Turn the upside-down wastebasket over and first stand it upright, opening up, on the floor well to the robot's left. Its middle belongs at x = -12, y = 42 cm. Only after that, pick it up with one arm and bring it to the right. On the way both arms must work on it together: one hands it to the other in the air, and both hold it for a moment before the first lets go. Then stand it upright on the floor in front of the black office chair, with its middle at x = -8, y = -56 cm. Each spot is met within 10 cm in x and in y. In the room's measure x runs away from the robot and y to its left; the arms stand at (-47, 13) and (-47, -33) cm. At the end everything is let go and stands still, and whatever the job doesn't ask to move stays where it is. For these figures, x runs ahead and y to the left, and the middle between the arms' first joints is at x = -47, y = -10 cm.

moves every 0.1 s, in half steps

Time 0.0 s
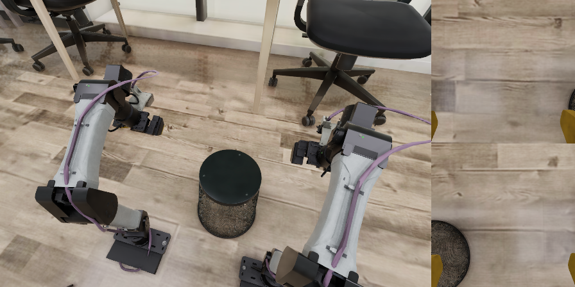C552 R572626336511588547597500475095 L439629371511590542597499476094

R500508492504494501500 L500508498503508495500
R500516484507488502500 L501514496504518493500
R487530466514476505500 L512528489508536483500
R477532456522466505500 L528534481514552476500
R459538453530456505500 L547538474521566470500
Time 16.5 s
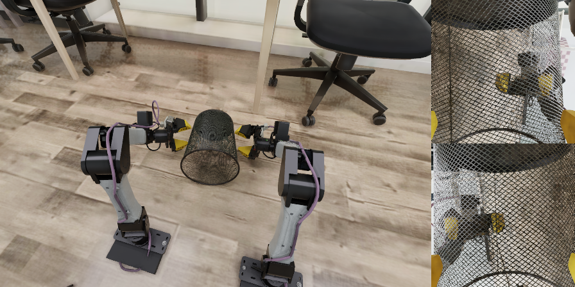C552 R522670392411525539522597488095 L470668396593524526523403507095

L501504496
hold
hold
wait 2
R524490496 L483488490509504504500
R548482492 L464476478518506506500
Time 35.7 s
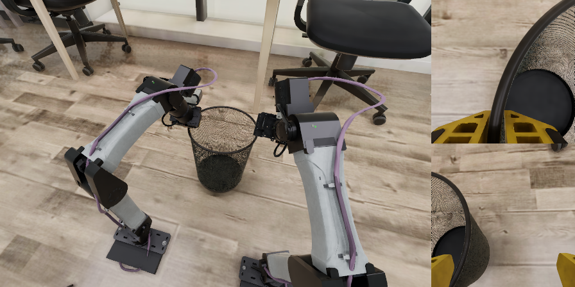C552 R544611352513573567596506475077 L481632380520587545596492473009

L544452510515496484492
L519454510515494486492
L507456511513492486492
L504456509513494486492
L506456509513494486492
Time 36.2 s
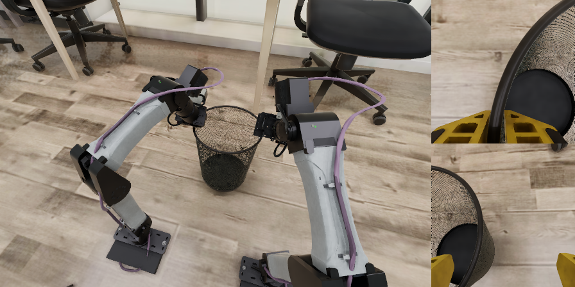C552 R544611352513573567596506475077 L484632380520586546596492474009

L508456508513496486492
L508460508511496487492
L506466507510498489492
L504478501506498492492
L501486498505500495492
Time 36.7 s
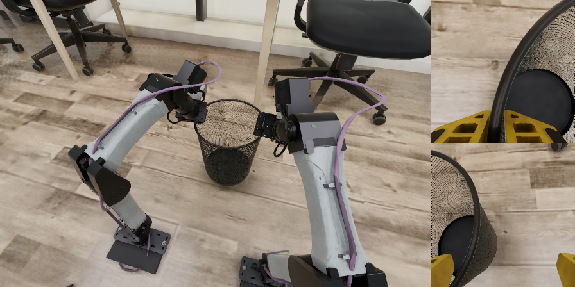C552 R544611352513573567596506475077 L485628382523583550596489475009

L499490496
L499494496
hold
L502506500
L502508500
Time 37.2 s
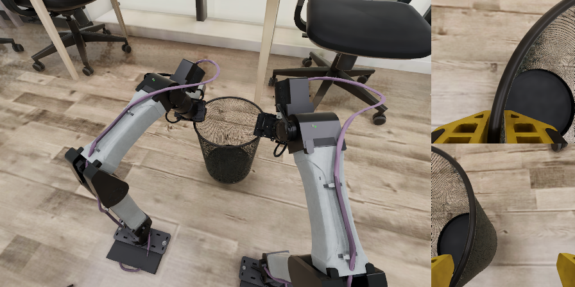C552 R544611352513573567596506475077 L484625381524582552596487475009

L502508500
L502508500
L502508500
L502508500
L500508500
L500506500
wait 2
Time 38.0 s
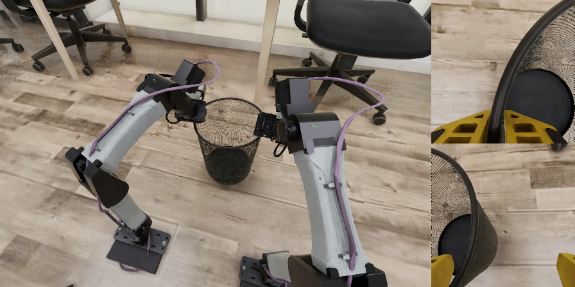C552 R544611352513573567596506475077 L485626381524582552596487475009

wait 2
R489494505
R478488512498498500500
R463490526488498501500
R455492536478500502500
R471522540473502501500
R490554535473504499500
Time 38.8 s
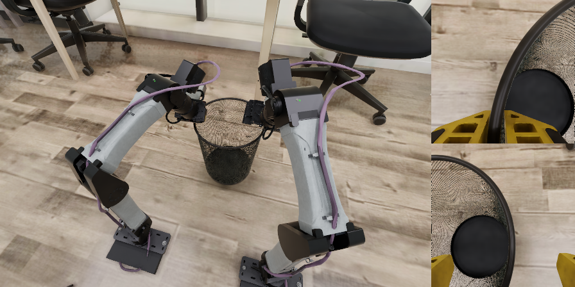C552 R536610361510578562597506477077 L485626381524582552596487475009

R506574525479504499500
R510570531490504501500
R509556535
R507532535507502502500
R501504529511500501460
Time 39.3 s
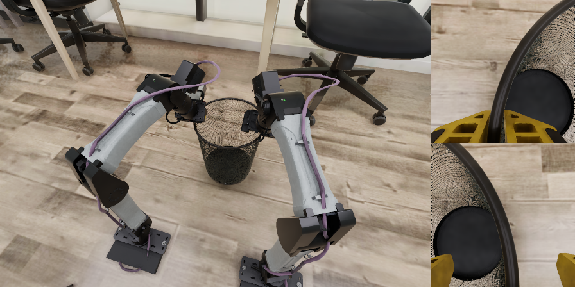C552 R538624365512584553597502475068 L485626381524582552596487475009

R501494518509500502460
R501486510509498502460
R501488504506498500462
R500490502504498501471
R496490501504496501492
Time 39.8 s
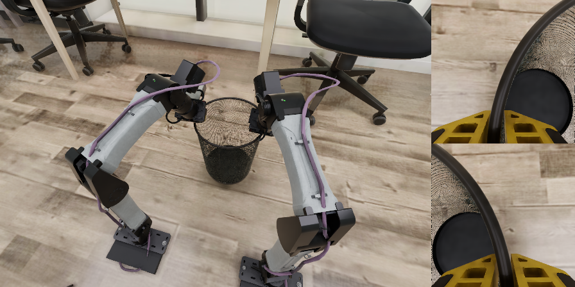C552 R539624367513582555596503473009 L485626382525582552596487475009

R498492499502498501492
R498492499502498501492
R498492499
R496492499
R498492499
R498492499
R498492499
R498494499
R498494499
R498494499
R498494499
R498494499
R498494499
R498494499
R498494499
R496494501
R496494501
R496494501
R496494501
R496496501
R496496501
R496496501
R496496501 L500502500499500502540
L500502500499500502540
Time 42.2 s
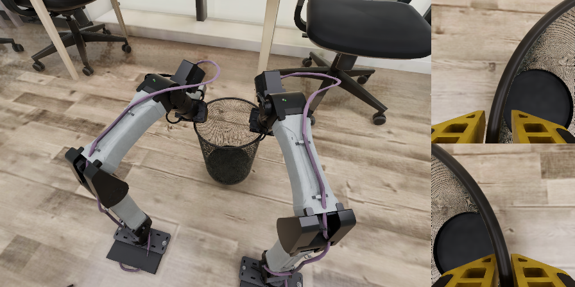C552 R539624367512582555597502475009 L485626381525582552596486475019

L500502500498500500540
R507504504500508500492 L500502500498500500529
R514508507500510498492 L500502500498500500522
R514508507500510498492 L500502500498500500508
R512510507500510498492
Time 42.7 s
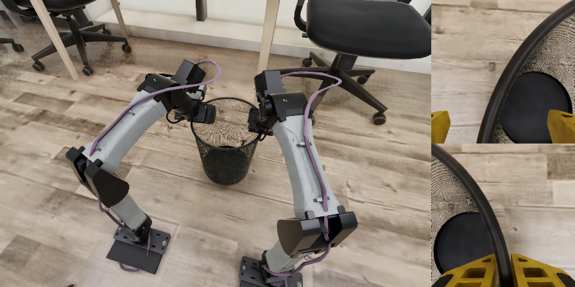C552 R537622366509582556598504479009 L485626381525582551596487475075

R510508508500508498492
R508510506500506498492
R506510507500504502492 L493482487
R501510506500502506492 L488462476
R522508497500504508492 L472428455506498499500
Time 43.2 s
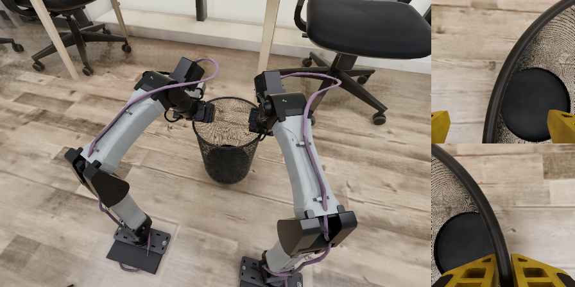C552 R538623366511582556597504475009 L484622380526582552596486474075

R546504486502510510492 L462406438510498498500
R587502468502516508492 L447426443514496499500
R615492450504522507492 L431448456518494498500
R631484440507522504492 L428478475516492500500
R633484440507520502492 L435498496515492500500
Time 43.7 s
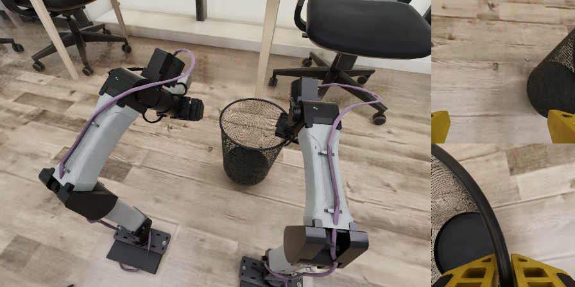C552 R562624359520582553589507455009 L475610370528576559595485474075

R626492443504518501492 L452502512513496501500
R621498447501514504492 L463502516512498499500
R619502449501514504492 L476494512510500498500
R620502451501514504492 L483492506510502498500
R620502453501514504492 L491492504507502496500
